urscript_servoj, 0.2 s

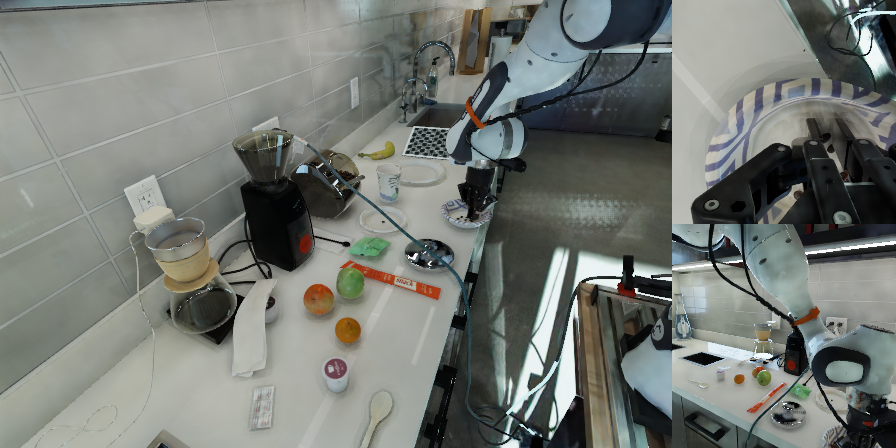R joints -29 33 -18 -118 20 149 -118, 391 -433 15, 0 0 -100, -82 57 0, 16. Camera 303 535 593, 43 -72 -54, -88 -47 -7
servoj([-0.5106, 0.5800, -0.3090, -2.0678, 0.3568, 2.6010, -2.0541])
rq_move(208)

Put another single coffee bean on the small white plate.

servoj([-0.5116, 0.5800, -0.3081, -2.0678, 0.3572, 2.6018, -2.0564])
rq_move(214)
